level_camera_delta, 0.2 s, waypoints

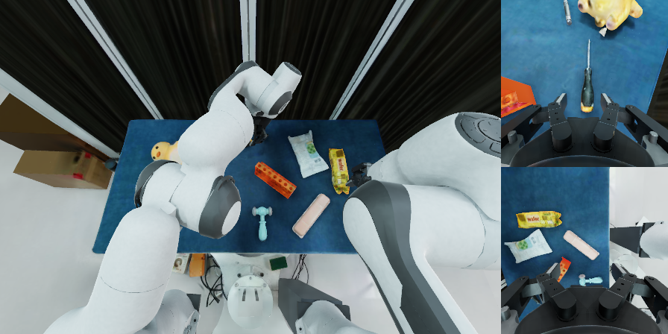R 259 515 125, 0 100 1, -8 1 -100, 85. L -4 755 462, -42 88 -21, -45 1 89, 57. Camera 829, 0 92 40, 100 0 0

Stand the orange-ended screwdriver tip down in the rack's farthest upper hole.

L499504503501502501499
